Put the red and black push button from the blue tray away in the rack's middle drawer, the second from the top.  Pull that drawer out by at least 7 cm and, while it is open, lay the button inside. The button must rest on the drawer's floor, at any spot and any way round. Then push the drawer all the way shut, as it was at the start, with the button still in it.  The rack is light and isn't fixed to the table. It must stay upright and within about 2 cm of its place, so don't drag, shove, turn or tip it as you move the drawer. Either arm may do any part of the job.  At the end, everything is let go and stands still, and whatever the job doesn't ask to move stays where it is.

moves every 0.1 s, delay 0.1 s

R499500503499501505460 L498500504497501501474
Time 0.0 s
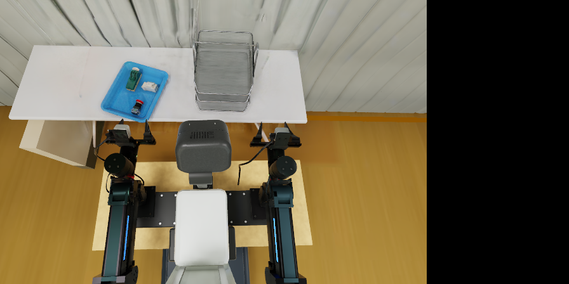C572 R558674327502506600400502502084 L433673328503505600400501503084

R498501507498501510460 L496501508494501501474
R496501515497503516461 L492501517491503502486
R493500522497504519480 L488502524490504503500
R491501524498505521492 L487504527490505504500
R491501524500505522500 L488505527491505504500
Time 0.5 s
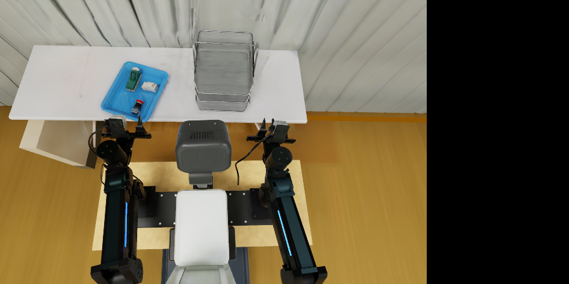C572 R554678333501515599401484504031 L428677335505522598400502504059

R490505523499505522500 L487509526490504504500
R489506522499505522500 L486512524490504505500
R489509520498505522500 L485516522489504505500
R489511519498505522500 L485518522489505504500
R488513518498505522500 L486521520488505504500
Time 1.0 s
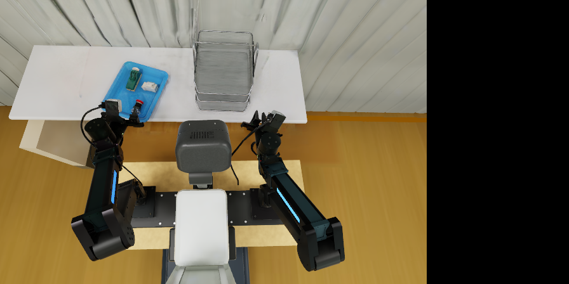C572 R548684343500524597412454512031 L420683346508541591400500509059

R488514517498505522500 L487523519487504504500
R488515516497505522500 L487525517487504504500
R488516516497505522500 L486526517487504504500
R487518515497505522500 L487528516487504503500
R487519515497504522500 L488528515487504503500
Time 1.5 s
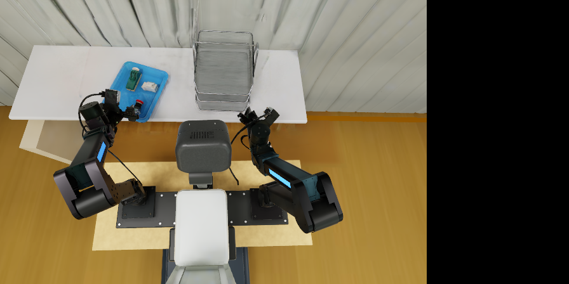C572 R541693350497532595433430522031 L413695355512559580401499515059

R487519514497504522500 L488530513486504504500
R486518514497504523500 L488531513486503504500
R486519514496503522500 L489532512486503504500
R486520514496503522500 L491533512486504503500
R487521513496503521500 L492532511486504503500
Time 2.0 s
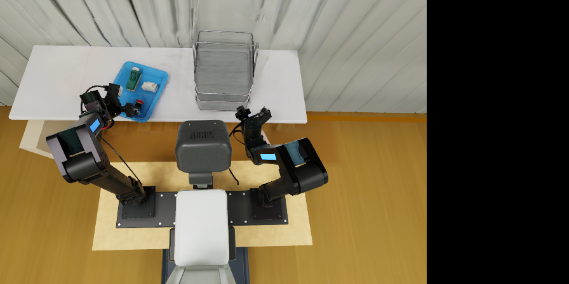C572 R535703357490538592461414532031 L407708363513575565402499520059

R489519512496504519500 L494530508487504503500
R493513509497503514500 L497523505490503502500
R494511508498502512500 L499520503492502502500
R495511507498502511500 L500518503492502501500
R497511506498502509500 L500517503493502501500
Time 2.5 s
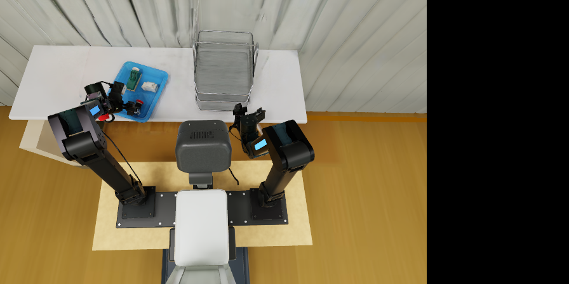C572 R530710362484541590484409538031 L405718367513585552403500524059

R498509506498501507500 L500515502494502501500
R499508505498501506500 L500513501495502501500
R499507503498501505500 L500511500495501501500
R499507503498501506500 L500511500494501501500
R499507504497502508500 L501512500493502501500
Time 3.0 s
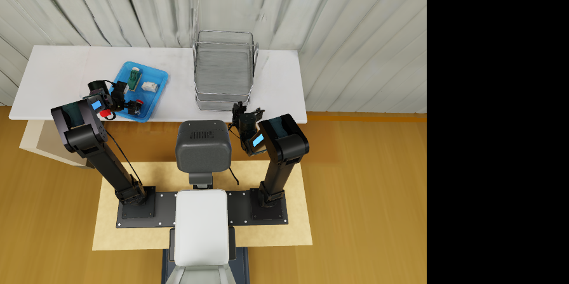C572 R528713364481541589494409541031 L404723369512588546403500525059

R500507504497502509500 L501513499493502501500
R501507502497501506500 L502510498495502500500
R501506499498501502500 L501507497497501500500
R501505499 L501505497
R501505499 L501504498
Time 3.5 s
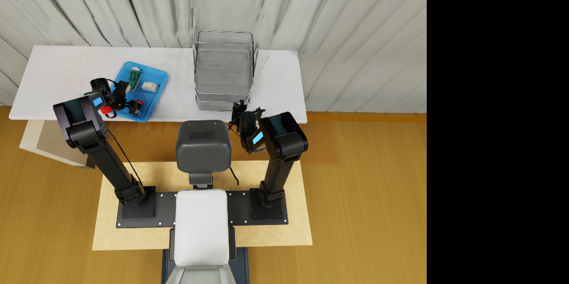C572 R527714366478541588503410543031 L404725369512591541404501526059

R502505499 L501504498
R502505499 L501505497
R502503499 L500504498
R502502499 L500502499
hold
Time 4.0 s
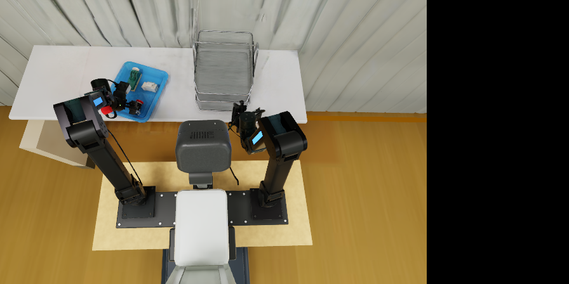C572 R528715365479542588502410544031 L405726369512591540404501527059

hold
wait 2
R501502503 L501504502
R501504505 L502509503
R500505509 L503515507
R498506512 L503519510
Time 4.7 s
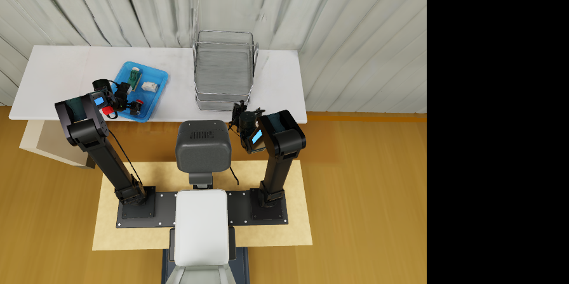C572 R528716367480543588503410544031 L405729369513591539404502528059

R497506514 L503520511
R496507514 L503520512
R496506512 L502518512
R496505510 L502516510
R497504507 L501511507
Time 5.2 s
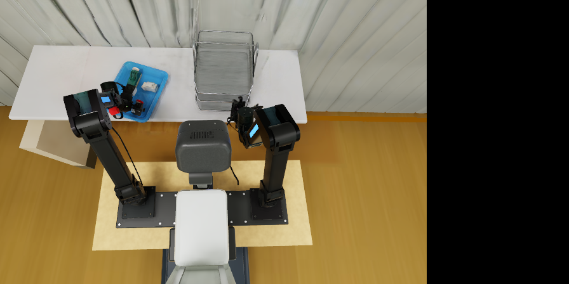C572 R527719373480542588503410544031 L407739374513591538404502528059

R497503504 L501506505
R498503501499498500470 L500502504501499500460
R498502500499498500470 L500500502500499500460
R498502499499498500484 L500500501500499500460
R498500500500499500494 L500501500500499500468
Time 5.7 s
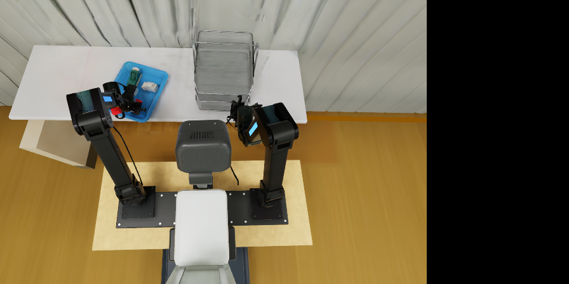C572 R527720375480543588503410544007 L407741375512591539404501528033

R498500500500499500494 L500501500500500499468
R499500500500499500494 L500500500500500499468
R498500496 L500495500
R498501493 L500491500
R497501482 L501477500
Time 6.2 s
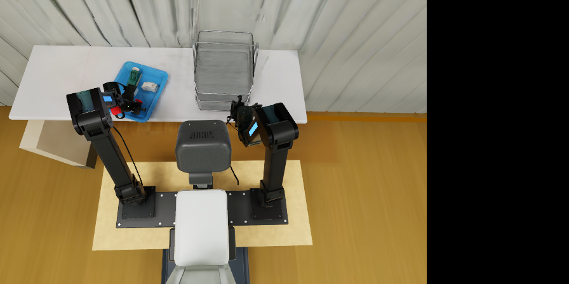C572 R527720374480543588502410544007 L407741375513592538404502527033

R496501473 L501464502
R495501469 L503457502
R495501469 L505459499501502500490
R496501474 L506467497
R496501474 L512469495500504500490
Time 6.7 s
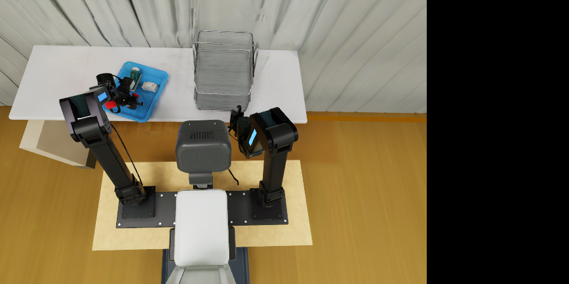C572 R526721362479543588502410544007 L408725375513591539404501528033

R496501473 L516470494500505500490
R496500474 L517471494500505500490
R497500484 L510481497
R498500490 L510487497
R498500493 L512490496
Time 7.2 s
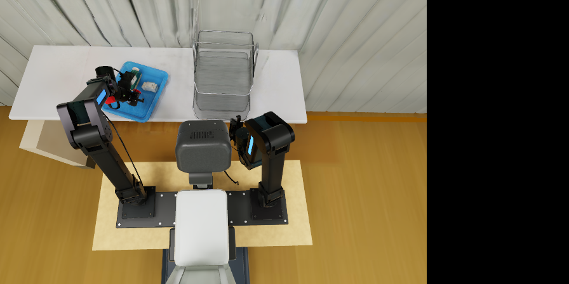C572 R525721352479543588502410544007 L414715373514592538405502532033

R498499493 L513489496501501500490
R499499494 L510491496
R499500494 L508493497
R499500495 L507493497500501500490
R498499496 L506493498
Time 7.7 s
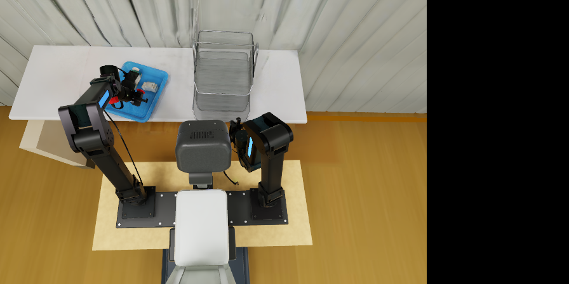C572 R525721349479543588502410544007 L419711372515591538406502534033

R498499496 L506493497
R499499495 L507493498
R499499496 L504494499
R499499497 L501496499
R499499498 L500497500
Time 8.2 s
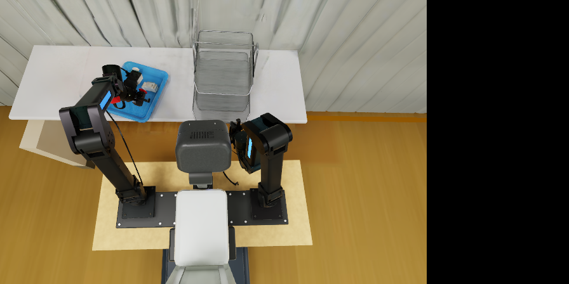C572 R525721348479543588502410544007 L422710371516591537406502535033

L500497500
L500497500
L500497500
L500497500
hold
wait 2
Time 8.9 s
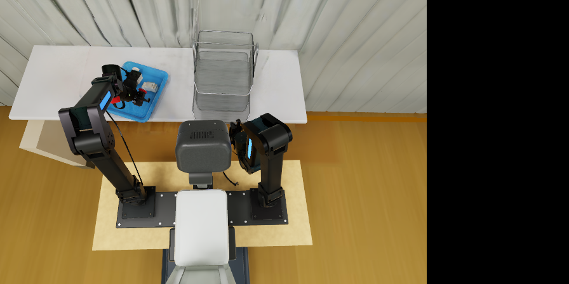C572 R524721347479543588502410544007 L422709371515591538406502535033

hold
L506498499
L513496497500501500490
L524494495500502500490
L532492492
L532492492500501500490
L532494492
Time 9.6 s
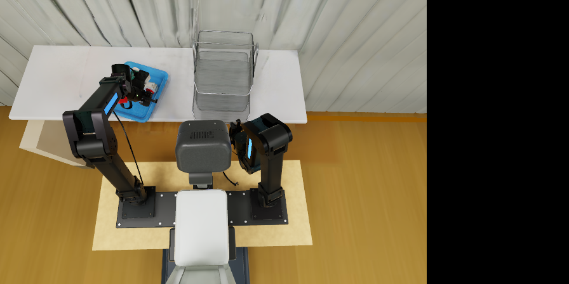C572 R524721347479543588502410544007 L432706369516591537407501537033

L533496492500501500490
L532495493
L531495494
L533496493500500500490
L532497494
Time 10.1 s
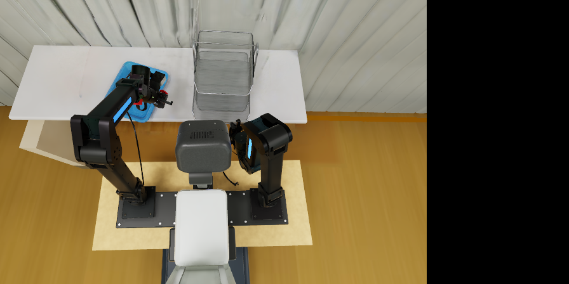C572 R524721347479543588502410544007 L448704366517591537408501540033

L532497493500501500490
L532497493
L531497494
L532497494501500500490
L533497495
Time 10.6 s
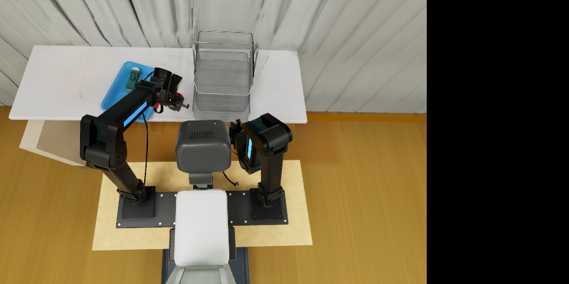C572 R524721347479543588502410544007 L465703362518592536409502542033

L532498495501500500490
L532500494500500500490
L533500494500500501490
L532500495
L532504496501500500490
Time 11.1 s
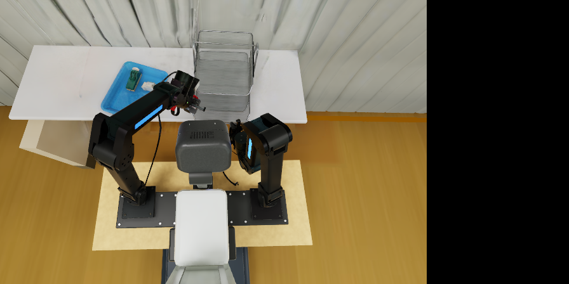C572 R524721347479543588502410544007 L482702359519591536410501544033

L532507497501500500490
L530507499501501500490
L523515505
L517525511
L509527514
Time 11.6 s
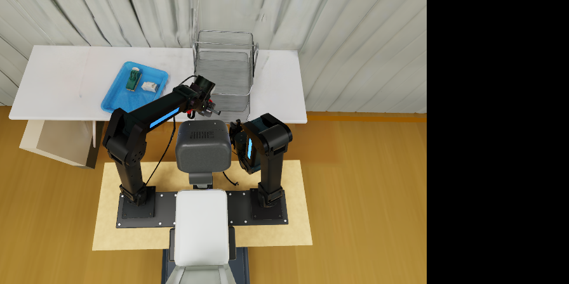C572 R524721347479543588502410544007 L496707358520592535412502547033

L505523516
L502517517
L501515516
L501511513
L502508511
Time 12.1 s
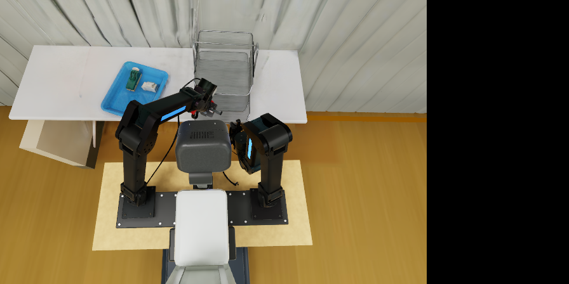C572 R524721347479543588502410544007 L497718363519592535411501545033

L502504507501501500526
L501502505501501500526
L500501503501501500522
L500502502500501501505
L500502502
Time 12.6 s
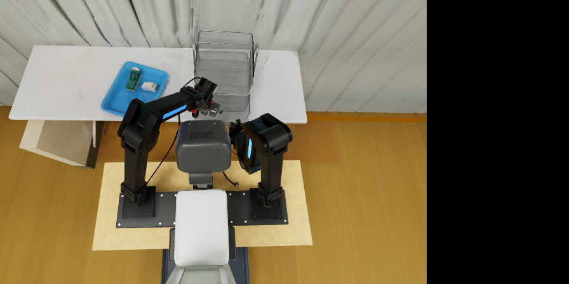C572 R524721347479543588502410544007 L498718365520591536411501546058

L499503501
L499503500
L498497498
L497491496
L494478491
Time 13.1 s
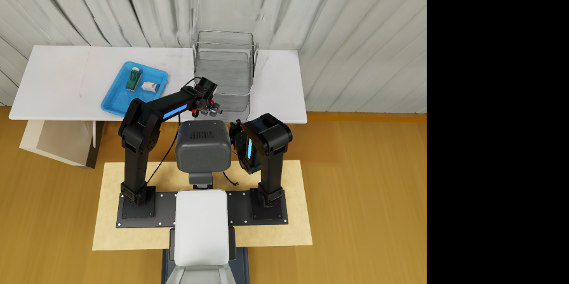C572 R524721347479543588502410544007 L497718365519592535411501546058

L493468487
L494474488
L490477486
L485475483
L488478487
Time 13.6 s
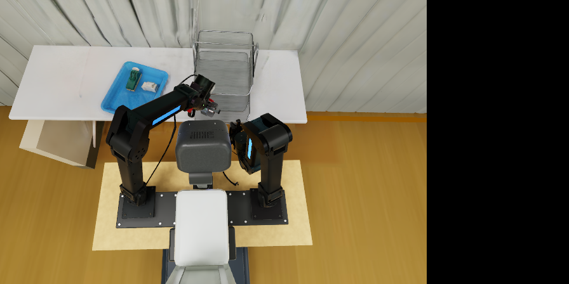C572 R524721347479543588502410544007 L494707359519592535412501547058

R501500505 L482482489
R501500510 L473485486
R501500509 L477486489
R503500518 L477487491
R504499529 L472489490
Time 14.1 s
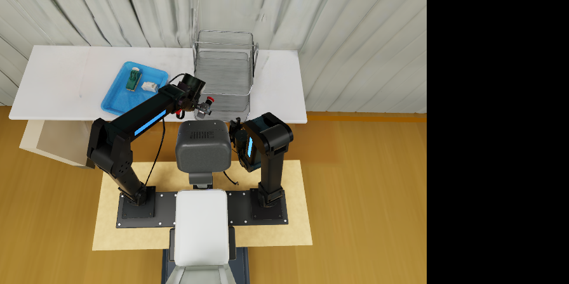C572 R525721350479543588502410544007 L485698354519591536411500546058

R504499525 L475490493
R504500525 L477487493
R505499531 L473484492
R504500526 L477486494
R504500523 L483483495
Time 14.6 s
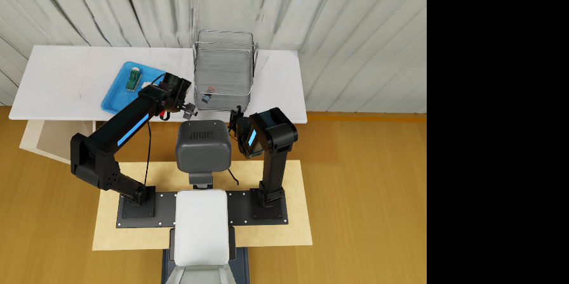C572 R526720364479543588502410544007 L472692350519591536411500545058

R504499526 L485478494
R504500525 L489477496
R503500520 L496483498
R502500513 L500492498
R502501509 L501496499
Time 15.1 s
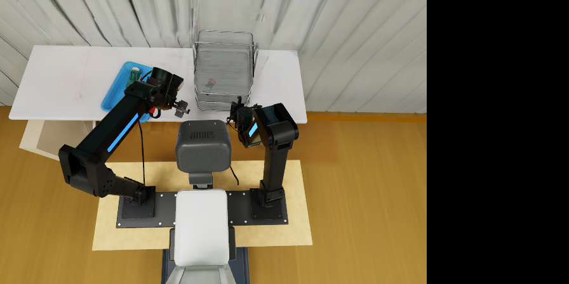C572 R527720374479543588502410544007 L467685349519592536411500546058

R501501505500500499521 L501497499
R501501504500500499521 L501497500
R502502502500500499514 L501497500
R503508498497500499500 L501497500
R503508498497500498500 L501498500
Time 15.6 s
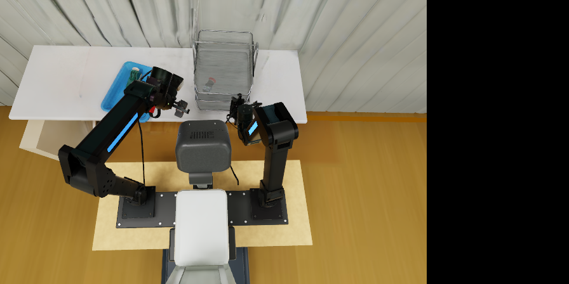C572 R526718376478540589504409542026 L467684348519592535411500546058

R503508497497500498500 L501498500
R502507497497500498500
R502504494
R503500492
R504490484
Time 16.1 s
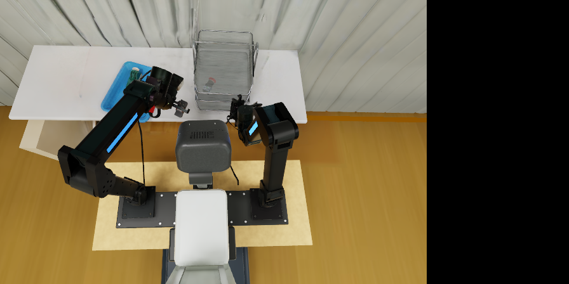C572 R527720375478543588503410544026 L467684348519591536411501546058

R505483478
R504488485
R503489489
R502487487
R502485487
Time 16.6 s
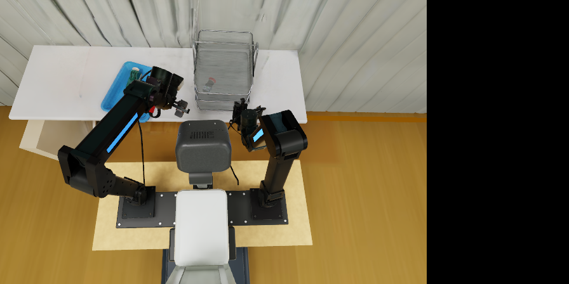C572 R529714367478543588503410544026 L467684348519591536411501546058

R502492492
R502493495
R501491496
R501490497
R501493497
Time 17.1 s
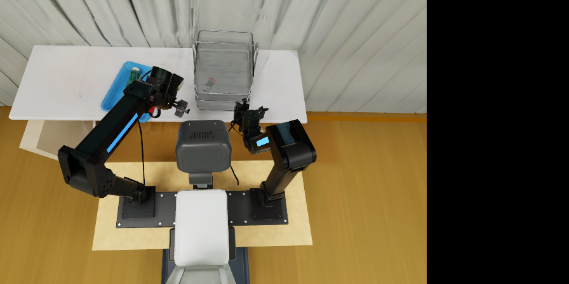C572 R529708364478542588503410544026 L467684348519591536411501546058

R501494496
R501493496
R501493497
R501495498
R501498498
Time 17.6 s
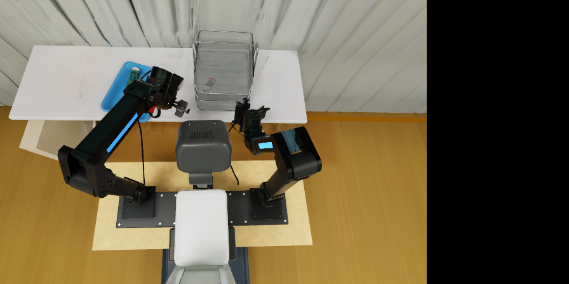C572 R530705363478542588503410544026 L467684348519591536411501546058

hold
hold
hold
hold
hold
hold
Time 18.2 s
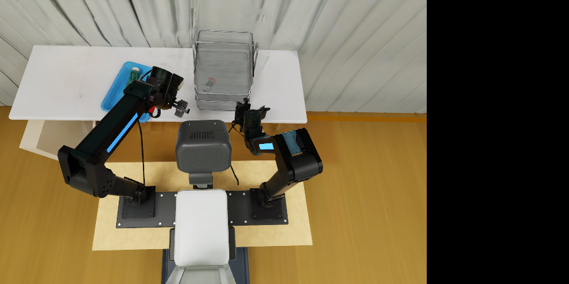C572 R530705362479543588502410544026 L467684348519591536411501546058

hold
hold
hold
hold
hold
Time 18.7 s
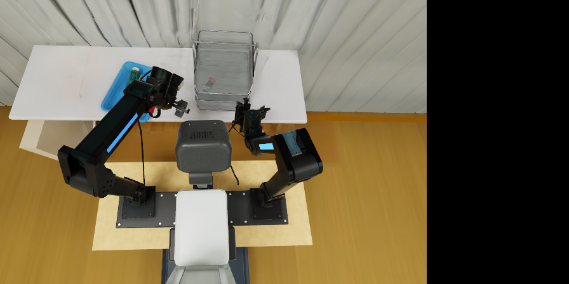C572 R530705362479543588502410544026 L467684348519591536411501546058

hold
hold
hold
hold
hold
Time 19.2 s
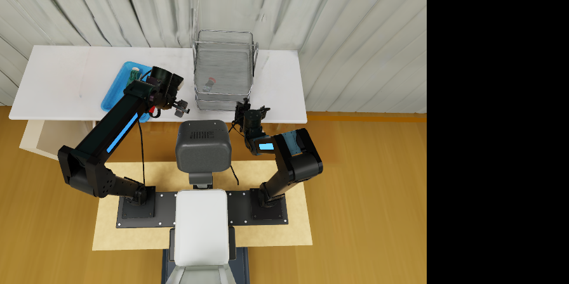C572 R530705362479543588502410544026 L467684348519591536411501546058

hold
hold
hold
hold
hold
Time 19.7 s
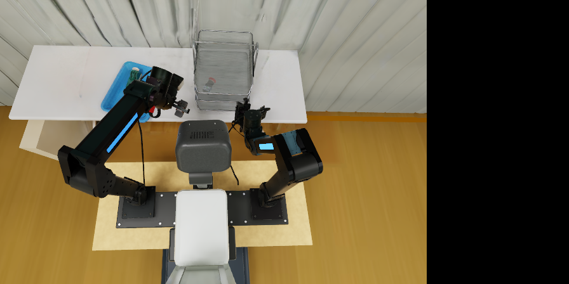C572 R530705362479543588502410544026 L467684348519591536411501546058

done
